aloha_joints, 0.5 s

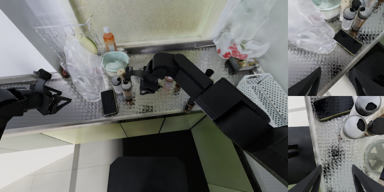R joints -37 7 43 -70 -34 51 73, 539 33 143, 1 40 -92, 100 -3 0, 54. L joints -9 -40 11 102 47 -35 -59, 461 341 201, 53 -37 -77, -57 -82 0, 55. Torso joints 0. Base. Camera 218 25 639, 49 0 -87, 0 -100 0
[-0.166, -0.706, 0.192, 1.786, 0.817, -0.603, -1.023, 0.55, -0.640, 0.126, 0.754, -1.218, -0.597, 0.895, 1.280, 0.54, 0.000, 0.000, 0.000, 0.000]

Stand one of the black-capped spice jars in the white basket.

[-0.165, -0.706, 0.192, 1.786, 0.817, -0.603, -1.023, 0.56, -0.640, 0.126, 0.754, -1.218, -0.597, 0.895, 1.279, 0.53, 0.000, 0.025, 0.004, 0.000]
